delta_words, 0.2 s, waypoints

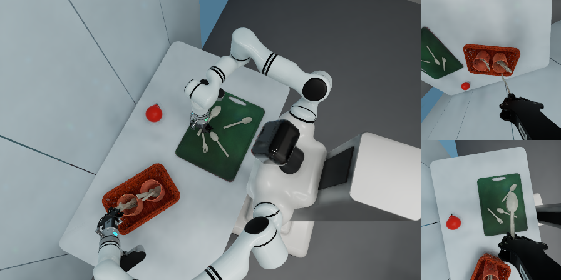R -33 1050 357, -1 100 0, 82 1 -57, 9. L -357 1010 37, -31 77 56, -80 10 -59, 1. Camera 1312, 0 96 29, 100 0 0

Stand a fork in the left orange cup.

R right 0 tipaway 0 close 9 L down 20 away 3 tipaway 0 close 1
